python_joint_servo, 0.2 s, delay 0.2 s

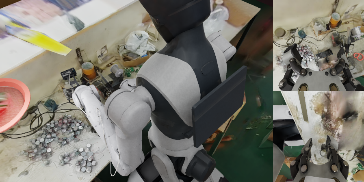R joints -64 -87 26 -93 -70 -21 87, 229 102 66, 0 23 -97, 100 -4 0, 45. L joints 90 -85 -93 -127 78 -6 -64, 451 234 262, 80 -13 -59, -15 -99 2, 121. Camera -304 467 1132, 47 -41 -78, -66 -76 0
right.servo_j([-1.110, -1.515, 0.453, -1.621, -1.221, -0.370, 1.517])
right.gripper.move(0.045)
left.servo_j([1.573, -1.480, -1.615, -2.219, 1.359, -0.107, -1.115])
left.gripper.move(0.121)

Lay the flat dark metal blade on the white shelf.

right.servo_j([-1.056, -1.740, 0.294, -1.327, -1.270, -0.287, 1.410])
right.gripper.move(0.036)
